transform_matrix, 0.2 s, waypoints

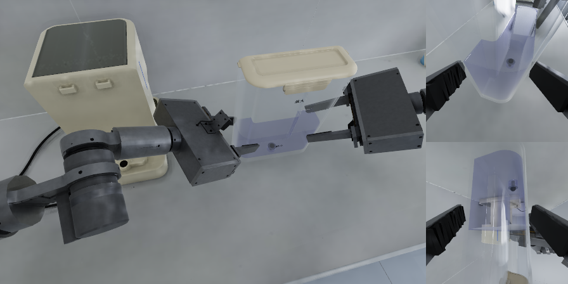R 618 -278 144, 15 85 -50, -98 17 0, 76. L 589 -120 141, 43 -75 -50, -87 -49 0, 75. Camera 298 -60 545, 56 0 -83, 0 -100 0
right matrix: -0.087 -0.985 0.152 0.618 -0.495 0.175 0.851 -0.278 -0.865 -0.001 -0.502 0.144; gripper: 0.076
left matrix: 0.253 -0.869 0.425 0.589 -0.436 -0.495 -0.752 -0.120 0.864 0.004 -0.504 0.141; gripper: 0.075

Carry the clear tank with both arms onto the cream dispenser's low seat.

right matrix: -0.087 -0.985 0.150 0.616 -0.494 0.173 0.852 -0.266 -0.865 0.000 -0.501 0.144; gripper: 0.070
left matrix: 0.257 -0.868 0.426 0.587 -0.432 -0.497 -0.753 -0.108 0.865 0.009 -0.502 0.141; gripper: 0.070
